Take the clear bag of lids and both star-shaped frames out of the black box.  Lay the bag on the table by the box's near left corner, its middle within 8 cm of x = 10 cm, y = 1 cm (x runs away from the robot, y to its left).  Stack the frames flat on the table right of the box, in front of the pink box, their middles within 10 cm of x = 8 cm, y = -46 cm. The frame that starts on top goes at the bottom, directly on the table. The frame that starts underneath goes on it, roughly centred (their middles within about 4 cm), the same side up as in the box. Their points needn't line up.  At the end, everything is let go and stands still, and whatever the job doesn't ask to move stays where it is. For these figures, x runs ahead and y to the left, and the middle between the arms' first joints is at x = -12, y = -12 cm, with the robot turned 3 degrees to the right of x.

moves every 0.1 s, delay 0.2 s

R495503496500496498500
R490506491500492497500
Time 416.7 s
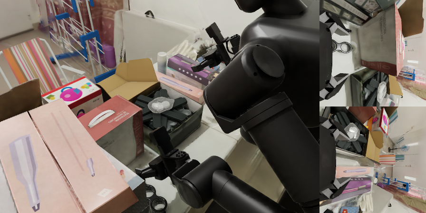C538 R537640498431559542552500586107e636632436 L488673393446560559575502566107e569608300

R481509485501486495500
R476513480501482493500
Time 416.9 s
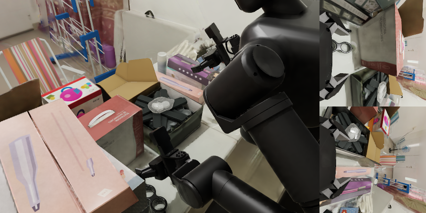C538 R536640497430560539549499587107e636632438 L488673393446560559575502566107e569608300

R472514477501479492500
R470515476501478491500e485492560
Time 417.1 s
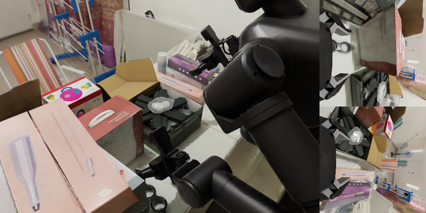C538 R532643493429563532539497592107e636632445 L488673393446560559575502566107e569608300

R469515477501477491500e479488561
R471514481502478491500
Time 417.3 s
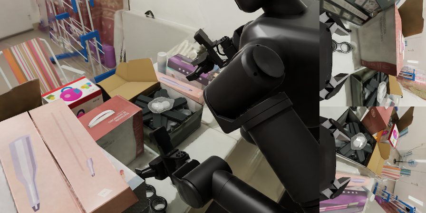C538 R527646487429567520523496597107e633631455 L488673393446560559575502566107e569608300

R470514478502478491500
R470515476502477491500
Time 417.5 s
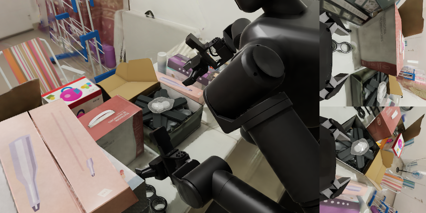C538 R521649483431572509507494600107e629628467 L488673393446560559575502566107e569608300

R472513479502479491500
R474512481502480492500
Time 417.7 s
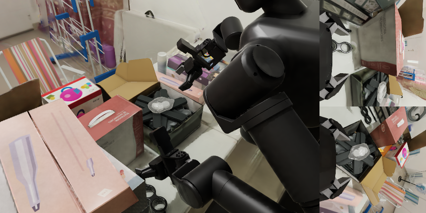C538 R515653477435576498490494599107e623625477 L488673393446560559575502566107e569608300

R479509486502485495500e470477531
R486507492502490496500e478481522
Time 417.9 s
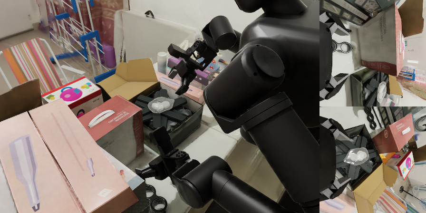C538 R509656472441580489475494597107e615621485 L488673393446560559575502566107e569608300

R493503499501496498500
R497500501
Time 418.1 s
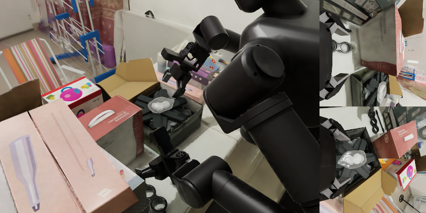C538 R506658469445582484465495594107e610617490 L488673393446560559575502566107e569608300

hold
hold
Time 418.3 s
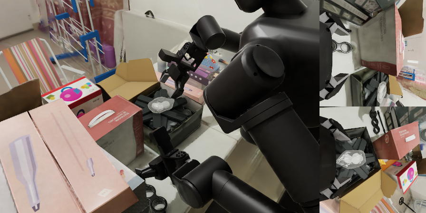C538 R504658469446583484463494593107e608615492 L488673393446560559575502566107e569608300

R497510498
R492520496500502499500
R491529494499503498500
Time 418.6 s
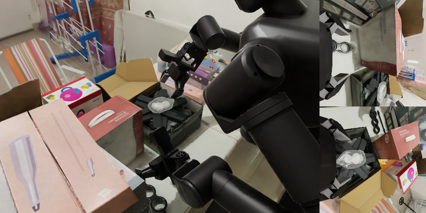C538 R504658469446583484463494593107e608616492 L488673393446560559575502566107e569608300

R490532492
R493529495
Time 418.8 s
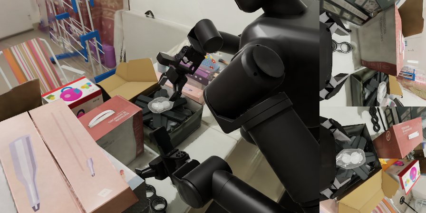C538 R502663469446583485465494593107e607617490 L488673393446560559575502566107e569608300

R495523497
R497512498500501500493
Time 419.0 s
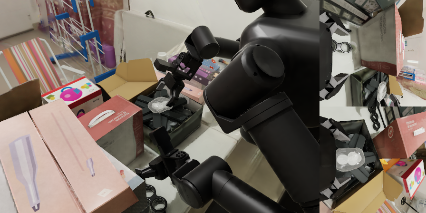C538 R500667468446583485466495594107e606618489 L488673393446560559575502566107e569608300

R500505499500501500493
R500501499500500500486e500498503
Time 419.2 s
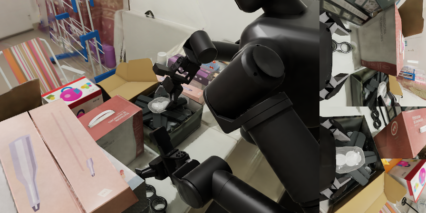C538 R499672467447583485466495594106e605619488 L488673393446560559575502566107e569608300

R500500500500500500488e499497504
R500500502500500500492
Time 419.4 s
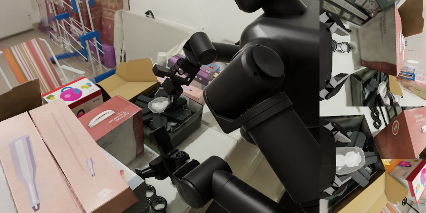C538 R499673467447583485466496594100e605619488 L488673393446560559575502566107e569608300

hold
hold
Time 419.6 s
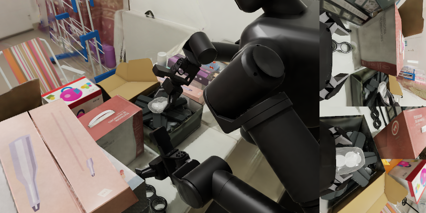C538 R499673467447583484466496594091e605619488 L488673393446560559575502566107e569608300

hold
hold
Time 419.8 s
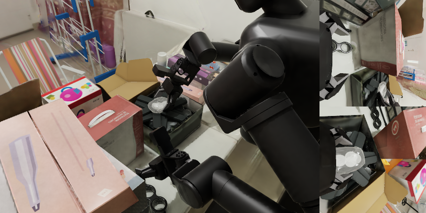C538 R499673467447583484466496594090e605619488 L488673393446560559575502566107e569608300

R500500500500500500493
R500500500500500500493
R500500500500500500486
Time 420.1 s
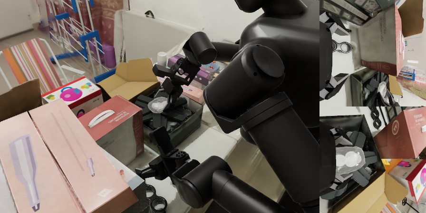C538 R499673467447583484466496594089e605619488 L488673393446560559575502566107e569608300

R500500500500500500486
R500500499500500500486
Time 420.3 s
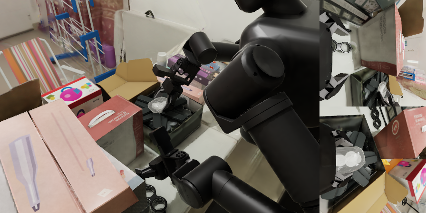C538 R499673467447583484466496594083e605619488 L488673393446560559575502566107e569608300

R500500499500500500486
R500500499500500500486
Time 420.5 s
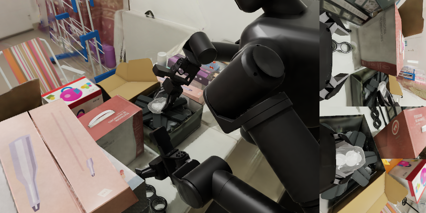C538 R499673467447583485466496594073e605619488 L488673393446560559575502566107e569608300

R500500499500500500486
R501501500500500500486
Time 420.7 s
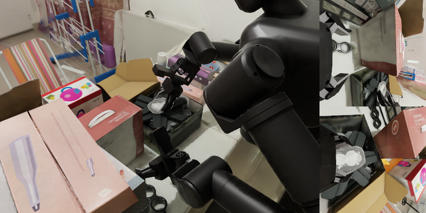C538 R499673467446583485466496594068e605619488 L488673393446560559575502566107e569608300

R501501500500500500486
R500501500500500500493
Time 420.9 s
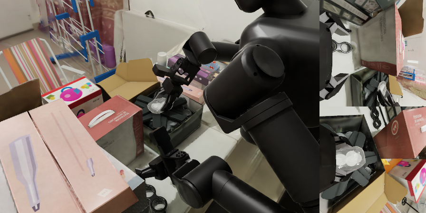C538 R499673467446583485466496594067e605619488 L488673393446560559575502566107e569608300

R500501500500500500493
R501492500500500500493
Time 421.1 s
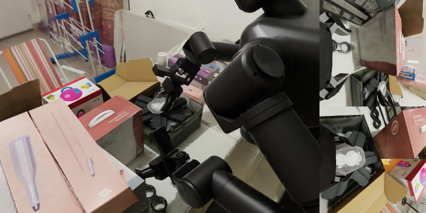C538 R499673467446583485466496594067e605619488 L488673393446560559575502566107e569608300

R501484500
R503471495
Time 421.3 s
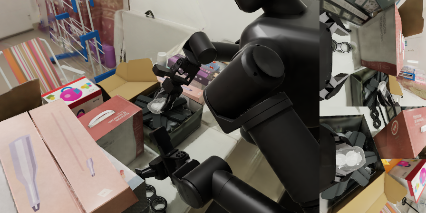C538 R499673467447583485466496594067e605619488 L488673393446560559575502566107e569608300

R505462492
R506465489
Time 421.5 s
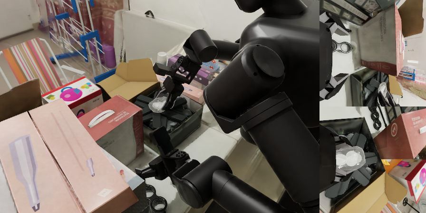C538 R500670467448584485466496594067e605619488 L488673393446560559575502566107e569608300

R507474489
R504486493e499499501
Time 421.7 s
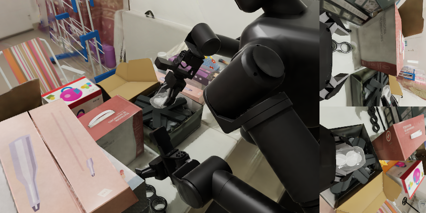C538 R502663465448584485466496594067e605619488 L488673393446560559575502566107e569608300

R500493497e498497504
R498497502
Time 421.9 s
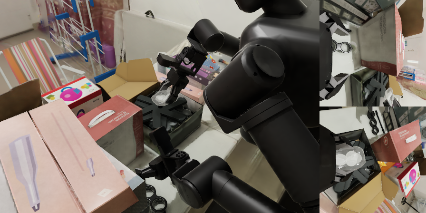C538 R504659463447584485466496594067e605619488 L488673393446560559575502566107e569608300

R498498501
R498498501
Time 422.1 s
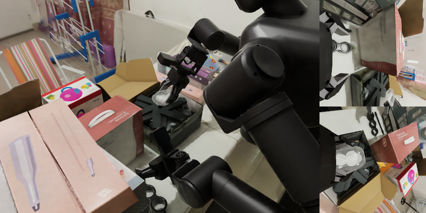C538 R504658462447583485466496594067e605619488 L488673393446560559575502566107e569608300

R498497501
hold
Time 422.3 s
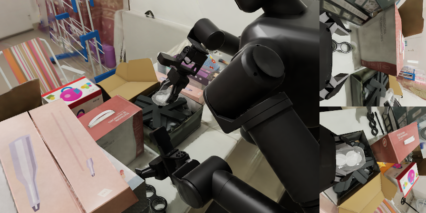C538 R504658462447583485466496594067e605619488 L488673393446560559575502566107e569608300

hold
hold
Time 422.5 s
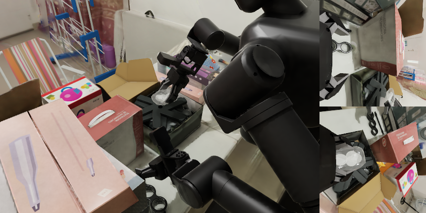C538 R503658463447583485466496594067e604619488 L488673393446560559575502566107e569608300

hold
R508501493
R515501486
R528503473
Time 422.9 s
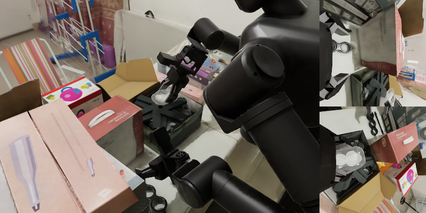C538 R504658463446583485466495594067e605619488 L488673393446560559575502566107e569608300

R536502465498500500490
R543503458496500500490e533512481
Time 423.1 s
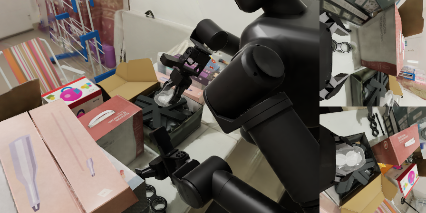C538 R508658460446583486467495594067e608621486 L488673393446560559575502566107e569608300

R544503459
R543508457498500500490
